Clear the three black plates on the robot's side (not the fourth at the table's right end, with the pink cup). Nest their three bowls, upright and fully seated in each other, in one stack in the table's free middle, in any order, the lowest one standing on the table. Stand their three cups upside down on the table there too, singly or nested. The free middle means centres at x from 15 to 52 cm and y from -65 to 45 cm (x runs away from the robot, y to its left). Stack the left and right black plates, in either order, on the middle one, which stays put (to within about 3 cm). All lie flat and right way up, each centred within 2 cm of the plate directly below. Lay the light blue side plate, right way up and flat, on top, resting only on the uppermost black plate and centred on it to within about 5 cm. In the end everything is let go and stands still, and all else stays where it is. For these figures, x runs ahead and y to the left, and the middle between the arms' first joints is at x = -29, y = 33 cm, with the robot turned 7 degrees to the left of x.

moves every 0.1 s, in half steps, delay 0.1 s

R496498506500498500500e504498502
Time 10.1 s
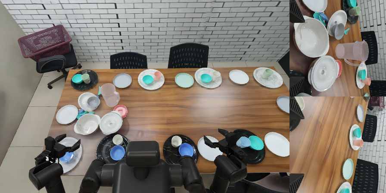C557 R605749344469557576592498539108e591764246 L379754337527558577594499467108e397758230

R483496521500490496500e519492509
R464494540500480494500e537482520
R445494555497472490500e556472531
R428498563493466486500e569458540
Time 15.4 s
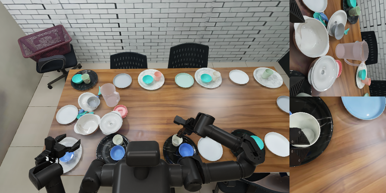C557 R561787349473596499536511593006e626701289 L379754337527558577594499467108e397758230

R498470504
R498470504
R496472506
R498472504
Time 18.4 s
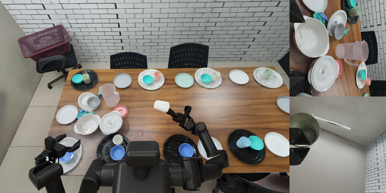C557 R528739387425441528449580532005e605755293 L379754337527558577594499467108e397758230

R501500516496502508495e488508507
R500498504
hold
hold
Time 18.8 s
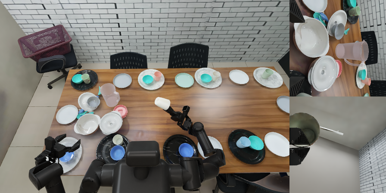C557 R528739389427438530447578531005e602757295 L379754338527558577594499467108e397759231

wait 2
L502502504e500502502
L511504513504502494500e503510512
L522508529507506488500e503522524
L533512544509508479500e506530536
L548512557511512475500e507538550
L562510570514516471500e512544561
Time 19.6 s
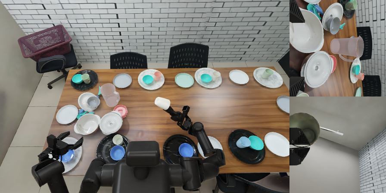C557 R529739389427438530446578531005e602757295 L386756346539550578592490461108e398764237

L579506583516518467500e514546573
L596500592516522465500e517544583
L612490597516528465500e518542595
L628480600516532467500e520536605
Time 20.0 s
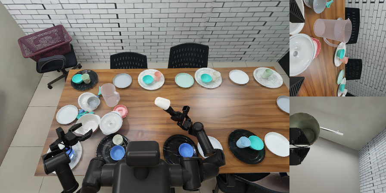C557 R529739389427438530446578531005e602757295 L404757364560529574580474446108e401772253

L644466599516534469500e523530613
L658454595514538471500e525520617
L667444584513540475500e525510621
L675436571513542481500e527500619
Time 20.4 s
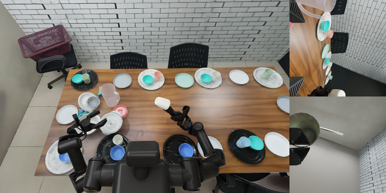C557 R529739389427438530446578531005e602757295 L435749383581508558557466425108e406776276

L680432555513542485500e529490616
L679432537511542491500e529482610
L674438521510540495500e528474604
L665442508510536501500e526468597
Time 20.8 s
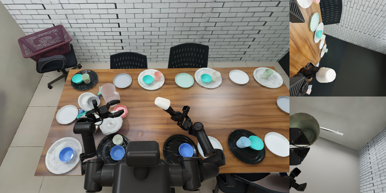C557 R529739389427438530446578531005e602757295 L471735391595498532530470410108e411773298

L652452497508534506500e525464587
L636460490508532507500e523460579
L617472485506526508500e520462567
L597480484505522510500e517466553
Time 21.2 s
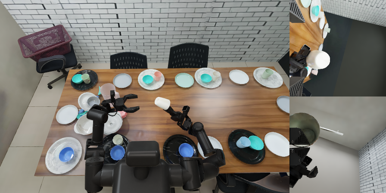C557 R529739389427438530446578531005e602757295 L499728390599502511511476404108e416767313

L575488485505516510500e515470543
L553492489504512508500e510478529
L532496492502508504500e505486516
L514498495e502494506
